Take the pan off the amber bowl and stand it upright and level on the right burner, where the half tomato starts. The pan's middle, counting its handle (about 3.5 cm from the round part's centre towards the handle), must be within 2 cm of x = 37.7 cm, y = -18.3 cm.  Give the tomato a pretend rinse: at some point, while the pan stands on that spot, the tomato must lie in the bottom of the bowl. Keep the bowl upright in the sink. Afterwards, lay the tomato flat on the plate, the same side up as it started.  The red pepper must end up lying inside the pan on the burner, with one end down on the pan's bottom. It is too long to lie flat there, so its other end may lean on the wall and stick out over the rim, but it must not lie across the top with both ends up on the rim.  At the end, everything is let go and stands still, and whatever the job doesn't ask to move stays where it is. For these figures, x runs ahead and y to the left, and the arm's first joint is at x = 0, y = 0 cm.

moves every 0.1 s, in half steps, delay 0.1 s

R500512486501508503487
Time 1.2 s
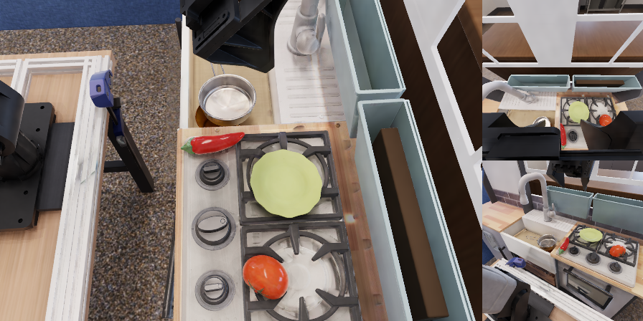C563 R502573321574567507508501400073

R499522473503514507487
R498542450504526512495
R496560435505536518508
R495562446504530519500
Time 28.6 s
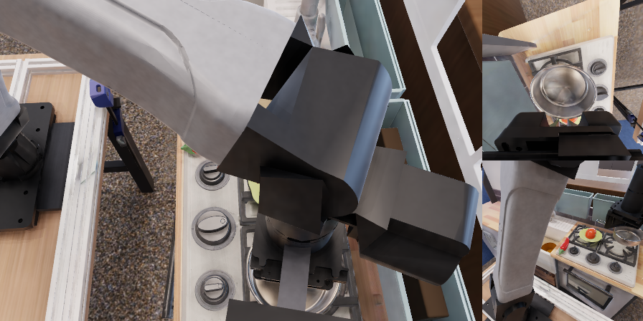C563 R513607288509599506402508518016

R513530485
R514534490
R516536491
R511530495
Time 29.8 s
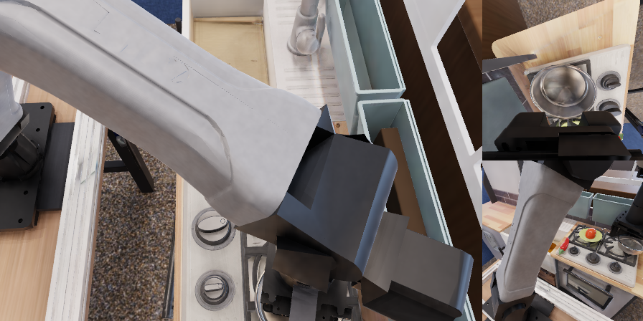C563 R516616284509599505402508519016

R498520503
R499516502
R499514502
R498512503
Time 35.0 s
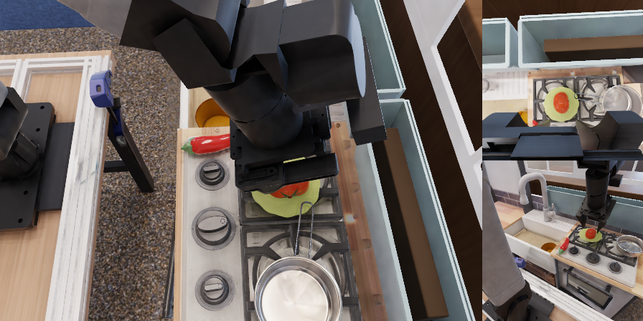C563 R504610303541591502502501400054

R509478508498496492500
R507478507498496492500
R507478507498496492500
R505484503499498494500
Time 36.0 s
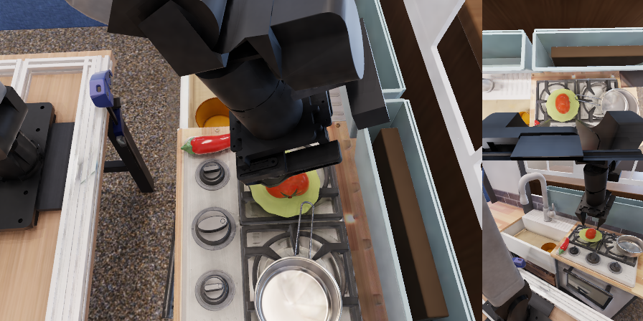C563 R505607304545589502505500400054

R537554503500482500500
R538572504501480503500
R528564502502486501500
R518554502500490500500
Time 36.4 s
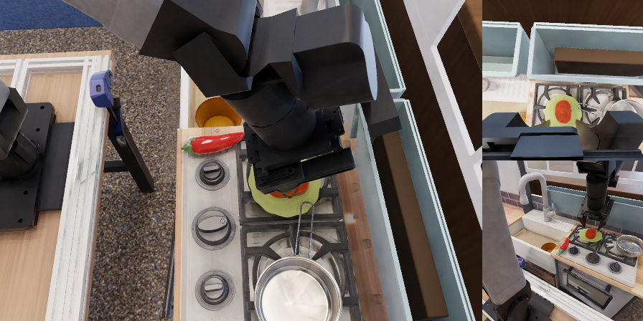C563 R509612304544590505512500401054

R506542502
R502538501
R496534502
R493530503
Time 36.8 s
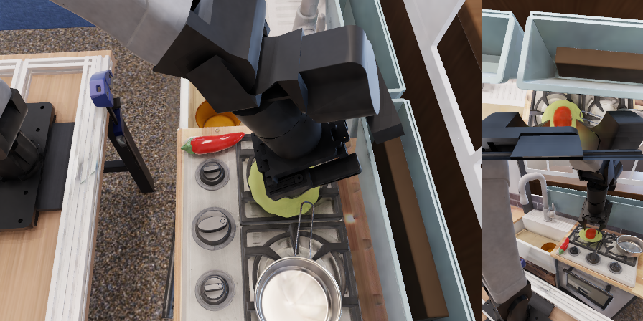C563 R512617304546588507515499401054

R492526502
R492526502501500506500
R489526502501500506500
R489522502503500507500
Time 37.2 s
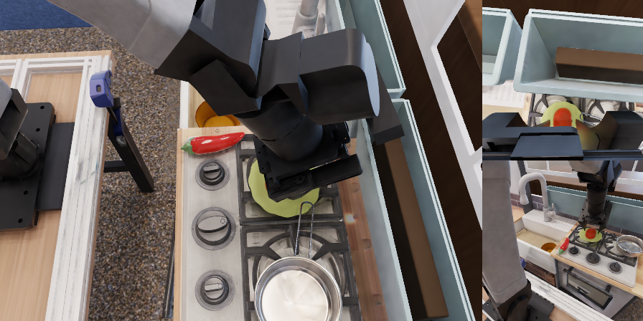C563 R512618304547588507516499401054

R492514502
hold
R498498499500500500472
R498498499500500500472
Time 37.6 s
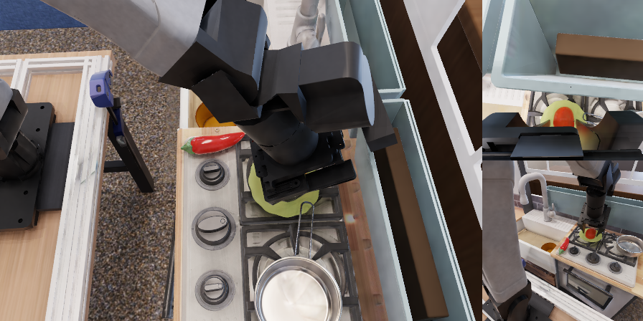C563 R511621304544589508516501401048

R498498499500500500484
R499498497500500500490
R499498497500500500491
R498498499500500500491
R494480501
R489460502
R486448503
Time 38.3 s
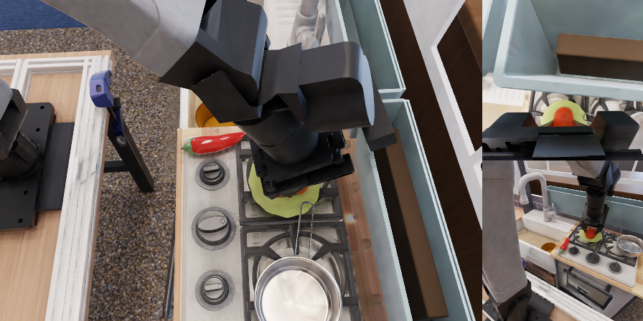C563 R511621305544589508516501401036

R488436504
R499442502
R503456499
R503470499
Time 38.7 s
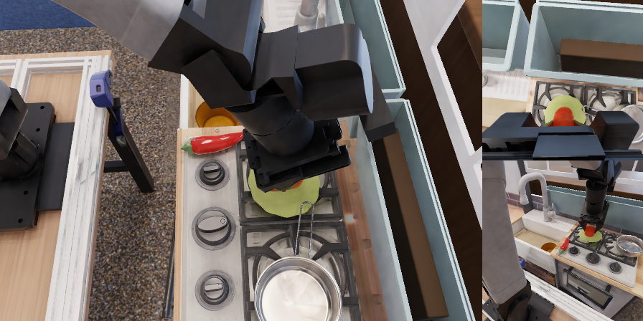C563 R509616305543590508516501401036

R502476501
R504476501
R507476500
R507476500
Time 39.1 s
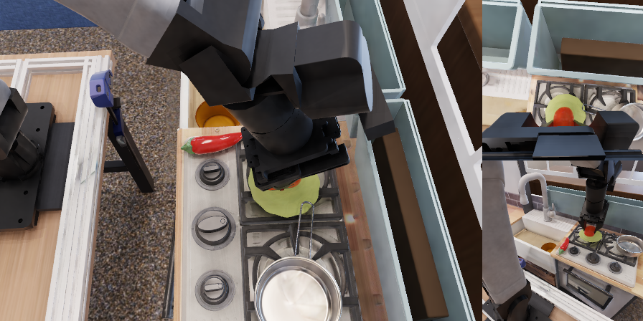C563 R508615305542590508516502401036

R507480500
R504488501
hold
R497504501
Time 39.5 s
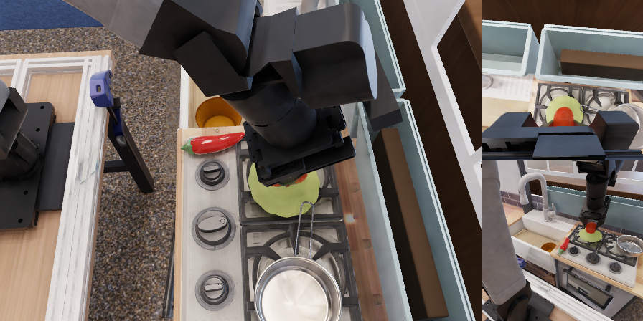C563 R509612305545589508516501401036

R497506501
R497504501
R497504501
R497504501
R498504499
R498504499
R498504499
R498504499
R498504499
R497504501
R498504499
R500504500
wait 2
R489504519499502502490
R480504537
R469504561496506502490
R465496570496508499490
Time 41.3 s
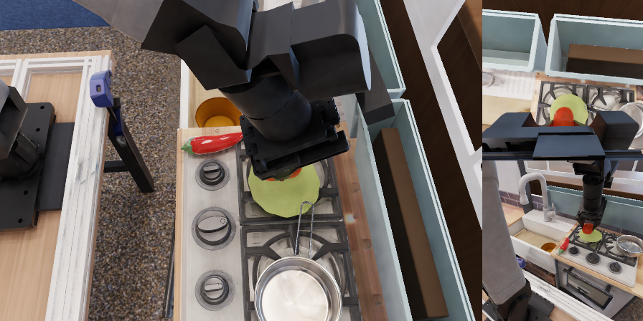C563 R507614309542590508517501401036

R471488565496510495490
R472488563496514495490
R470492562496516495490
R470494566496516495490
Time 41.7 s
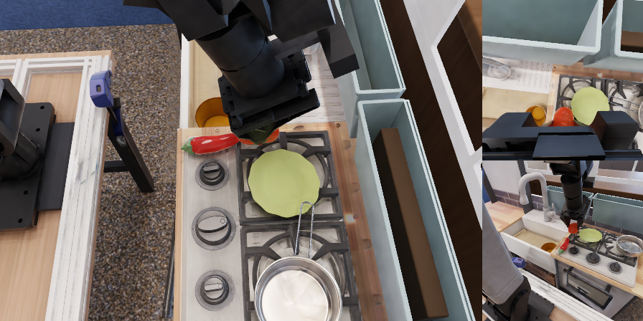C563 R500614322541591507517500401036

R466498569495516497490
R467498567495516497490
R466500564495518497490
R465522556497518498490
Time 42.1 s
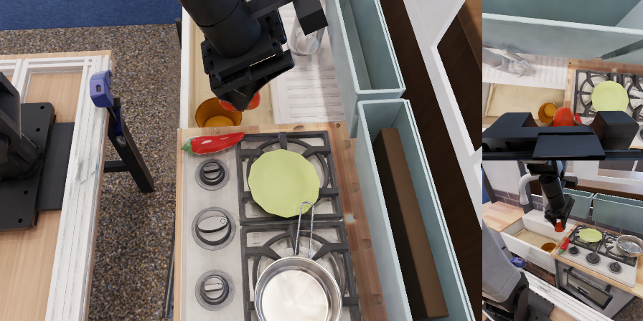C563 R495614335542591504515497401036

R464540546497518498490
R470552538497518498490
R485564526498516496490
R500574517500514493490
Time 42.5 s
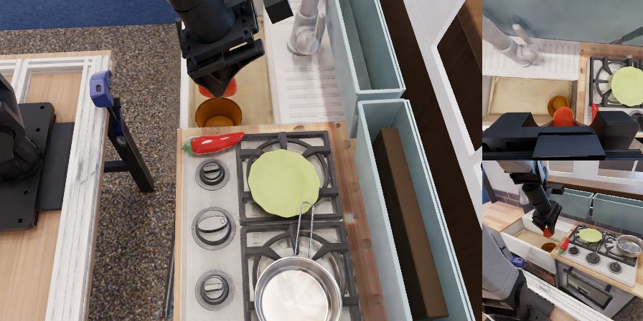C563 R487620343539592500511495401036

R506584509500512493490
R510586507500508493490
R518576510502506489490
R525560512503504488490
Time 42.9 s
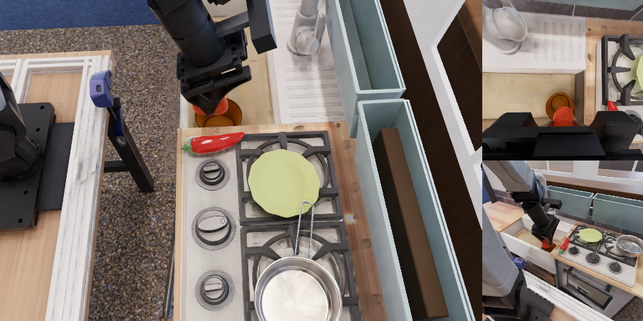C563 R483634344537593496507493401036

R527548511505504486490
R527538511505502486490
R523534508503502488490
R519530508501502491490
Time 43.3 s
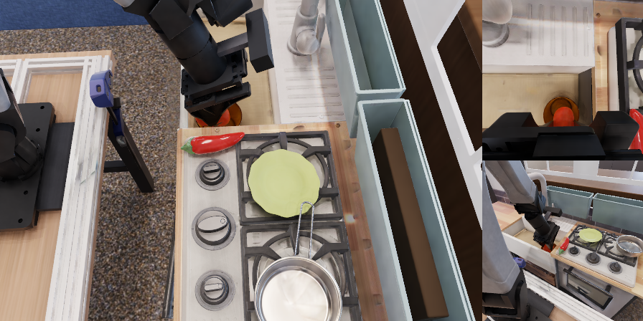C563 R484642344539592496506493400036

R517526507503502492490
R514522505502500494490
R511522502
R509520501
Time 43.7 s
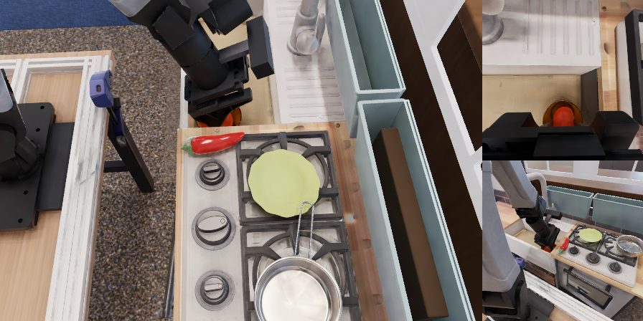C563 R485646345540591497506494400036

R509520501
R507518500
R507514500
R507510500
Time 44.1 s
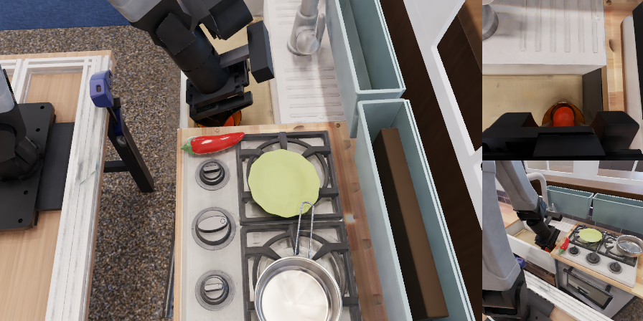C563 R485648345541591497506494400036

R507508500
R507506500
R506506499
R506506499
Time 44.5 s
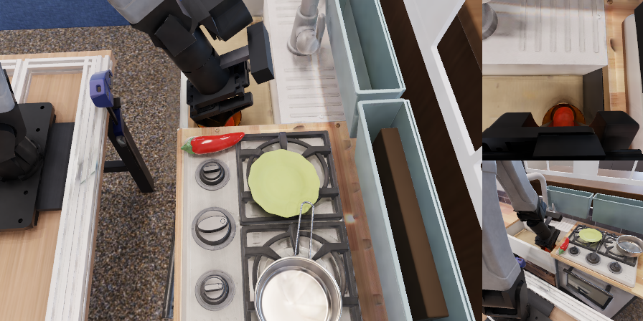C563 R486649345541591497506494400036

R504506498
R501504498
hold
hold
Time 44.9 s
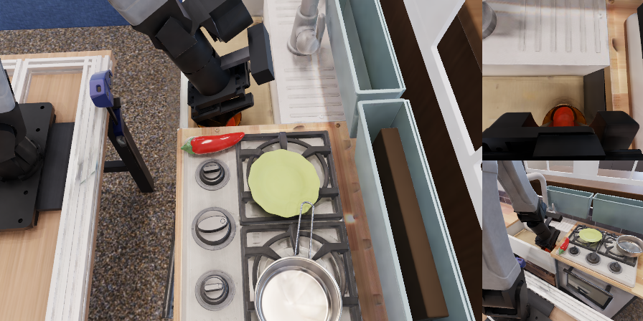C563 R486649345542591497506494400036

hold
hold
R499500497500500500514
R498500499500500500512
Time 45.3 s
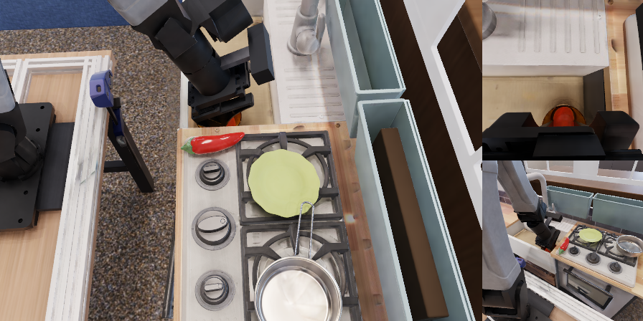C563 R486649345542591497505494400037

R500500500500500500509
hold
hold
hold
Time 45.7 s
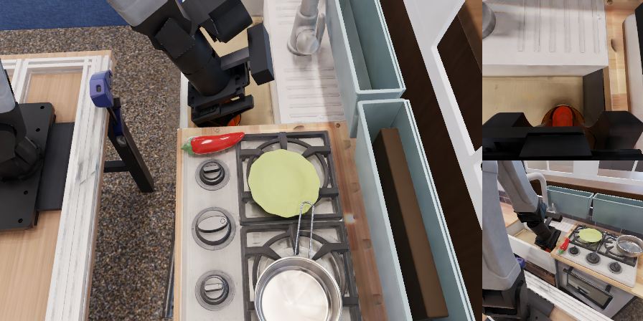C563 R486649345542591497505494400047

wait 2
R499480502
R499462502
R499426502
R504394505
R511368505
R506360502
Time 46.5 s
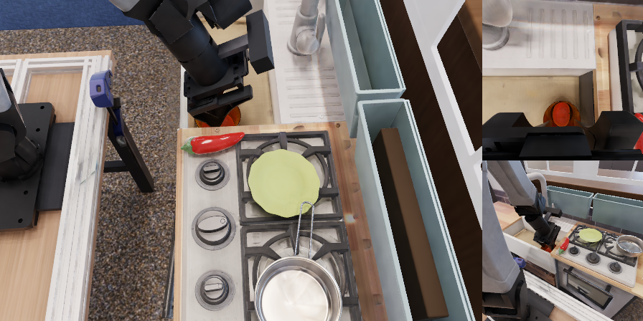C563 R486640345543590497505494400047

R491370474499498509491
R476380450497496519491
R465414423496492531500
R461442415498488535500
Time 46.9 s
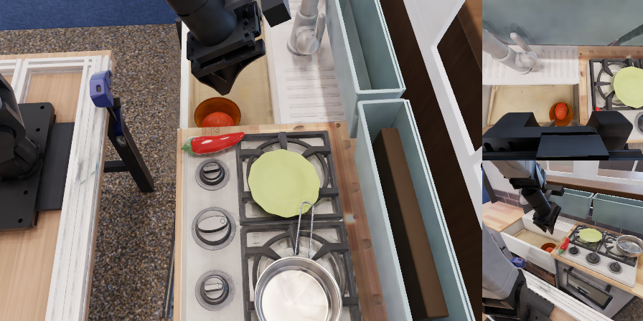C563 R490619343544590498505496400036

R458464423500484536500
R460476451501484527500
R471476468503484521500
R481476475506486516500
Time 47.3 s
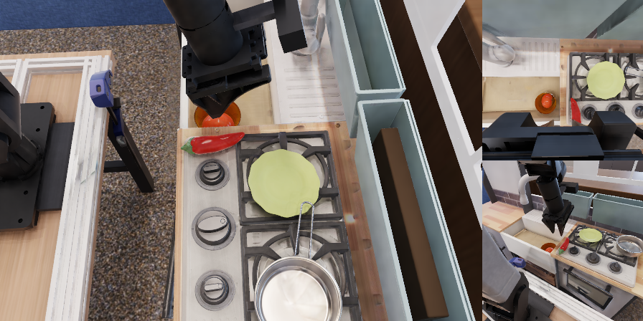C563 R487615330531595497507495400037

R486476474505488513500
R492478473505492511500
R492482480505492511500
R492486490503492509500
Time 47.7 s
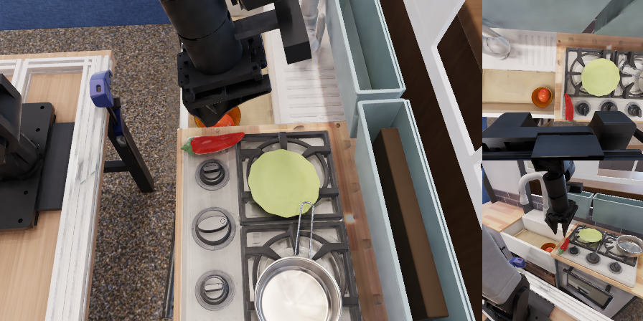C563 R485613325525597500511497401037

R496488492504492508500
R497486491503494507500
R497486486503496507500
R498484484503496507500
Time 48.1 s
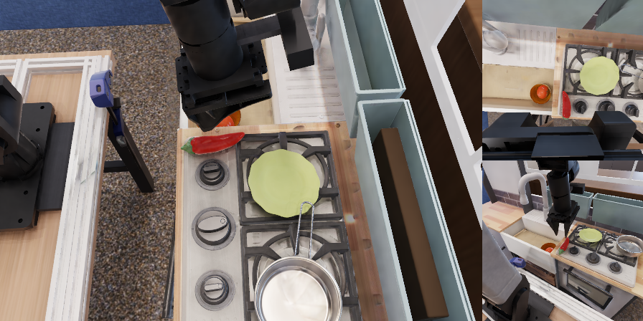C563 R484612323521598501514498401037

R498486489504496505500
R498488496505496503500
R499488502
R501488503
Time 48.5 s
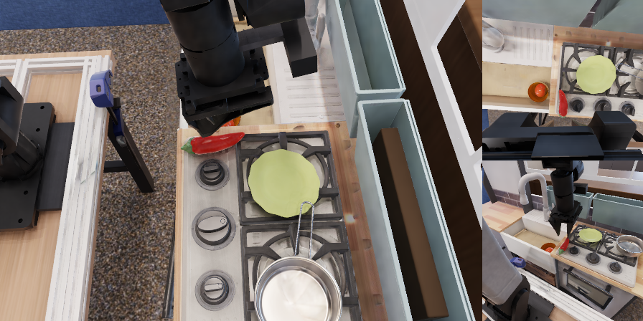C563 R484612321519598501515498401037

R502488504
R503488502
R503490502
R502496501
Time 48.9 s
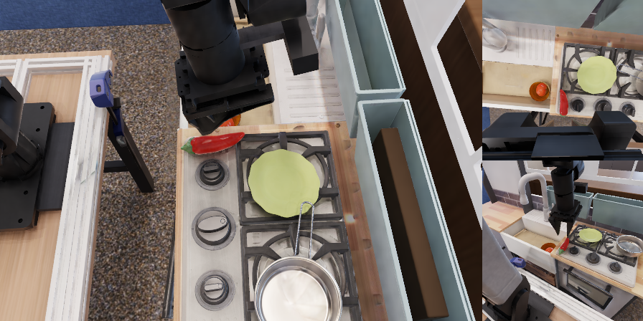C563 R484611321519598503516499401037

hold
hold
hold
hold
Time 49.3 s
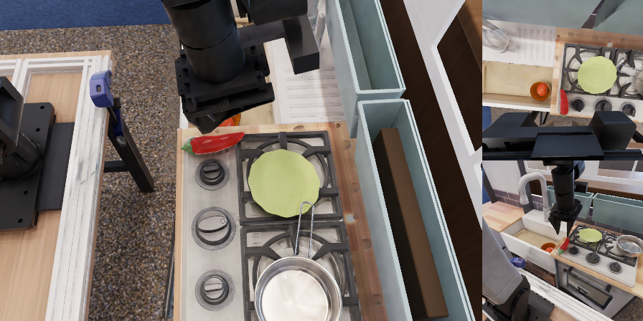C563 R484610322519598503516500401037

hold
R508522498498502499500
R517542500
R524566500498506499500
R527584499498506499500
R518576498499506497500
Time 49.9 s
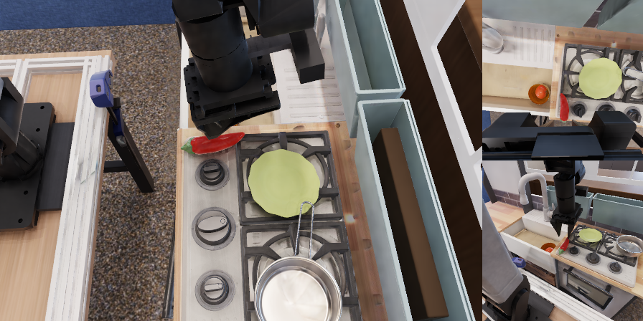C563 R486616322517599503516500401037

R517562500499506494500
R514540500500504493500
R514530500500504493500
R507522500499504494500
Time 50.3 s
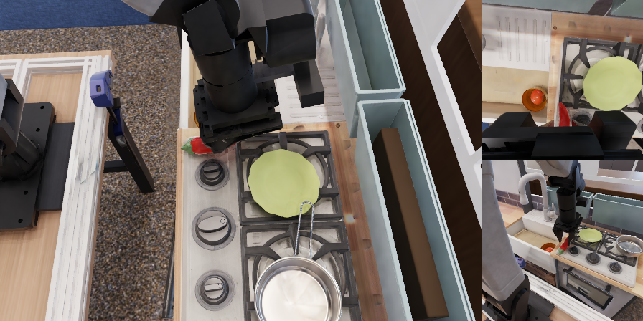C563 R487624322516599503515501401037

R501518498
R498514499
R497512498
R496512499
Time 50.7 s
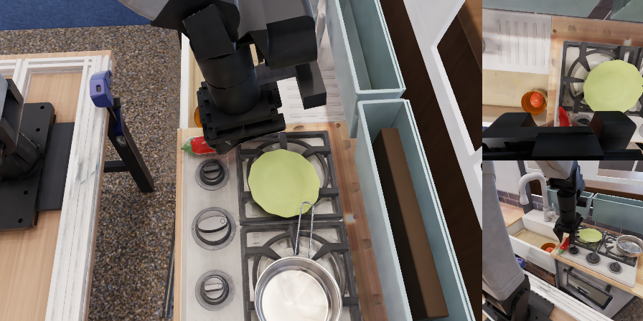C563 R488625322518598503515500401037

R496510499
R498506499
hold
R501500498498500499475
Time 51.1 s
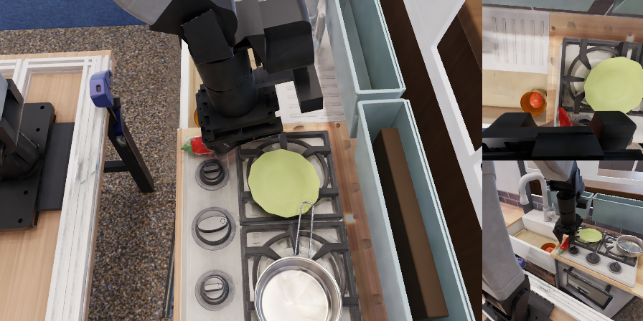C563 R488627322518598503513501401037

R498500499500500500475
R498500499500500500487
R498500499500498500495
R498500499500498500495
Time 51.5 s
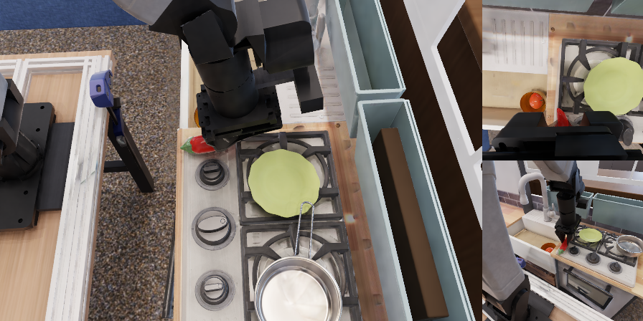C563 R488627322519598503513500401019

R498500499500500500495
R498484499500500500505
R498470499
R498450499
R500430500
R507424500
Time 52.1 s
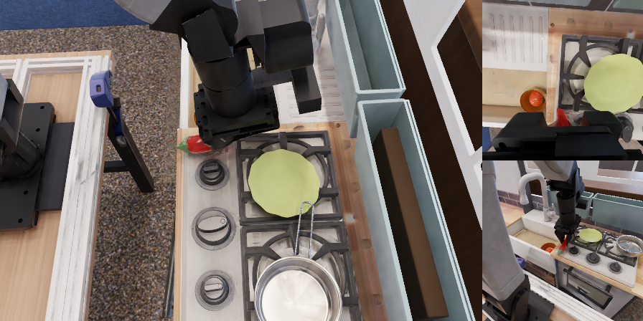C563 R487626322516599503513500401019

R509430501
R502452501
R496468499
R496476499
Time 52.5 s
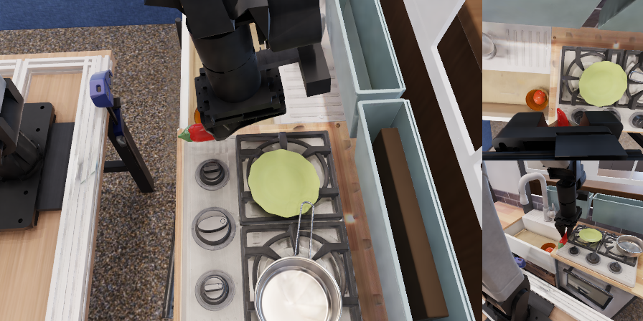C563 R488619322518598503513500401019

R500476500
R504476501
R507476500
R507478500
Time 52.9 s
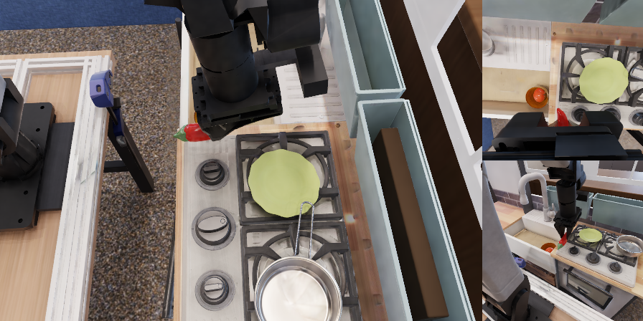C563 R487618322516599503513500401019

R507482500
R503492499
hold
hold
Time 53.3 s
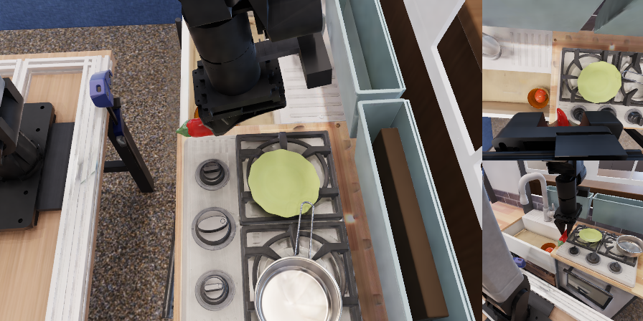C563 R488615322519598503513500401019

hold
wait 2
R506486487
R510472475
R522448450499500497500
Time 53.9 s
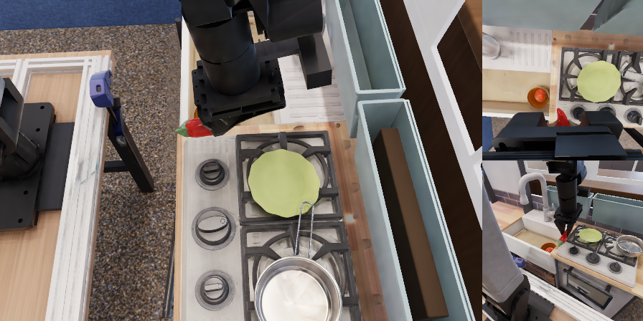C563 R488614321519598503512500401019

R527434431
R530446424502498494500
R530466424503496492500
R524492432504494493500
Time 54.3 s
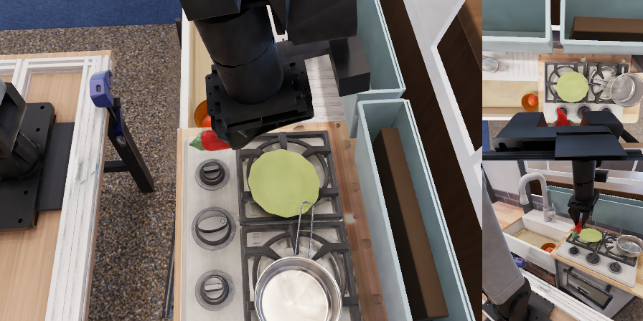C563 R495604310525597500508498400019

R528504437506492492500
R538506436506492485500
R551504435506494480500
R560500432505494475500
